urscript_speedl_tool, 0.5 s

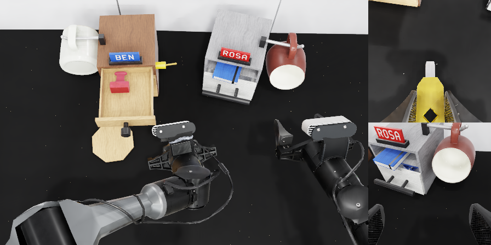R 225 701 303, -20 45 87, 98 10 18, 80. L -13 833 307, -13 76 64, 98 -1 21, 25. Camera 884, 0 92 40, 100 0 0

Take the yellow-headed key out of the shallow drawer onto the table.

speedl(in_tool([0.000, 0.000, 0.000, 0.00, 0.00, 0.00]), a=5) # right
rq_move(52) # right
speedl(in_tool([-0.008, 0.000, 0.013, 0.01, 0.00, 0.00]), a=5) # left
rq_move(205) # left
